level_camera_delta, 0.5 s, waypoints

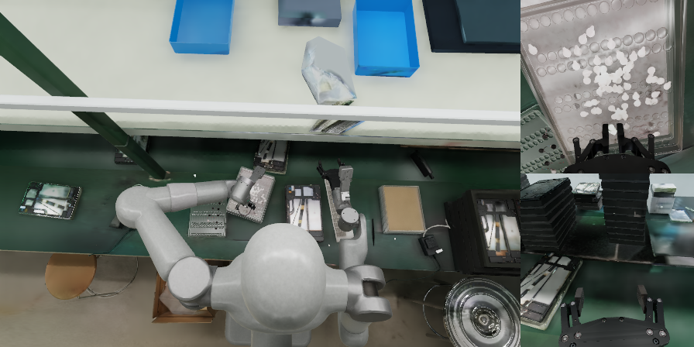R 277 1084 388, -11 29 95, 99 -1 12, 71. L -71 1226 247, 0 100 0, 89 0 -46, 11. Camera 1282, -1 95 30, 100 1 0

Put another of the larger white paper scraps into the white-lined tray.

L500502500500499501510
